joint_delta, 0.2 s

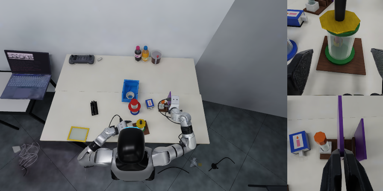R joints -39 -66 -2 -6 109 69 -49, 350 -242 172, 73 1 -68, -2 -100 -3, 5. L joints -7 46 -23 -34 -29 25 -30, 217 17 85, 34 -87 -36, -93 -37 1, 78. Camera -102 -35 1129, 48 -2 -88, 0 -100 2

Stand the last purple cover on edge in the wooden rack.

R479524539526482491476495 L500500500500500500500501
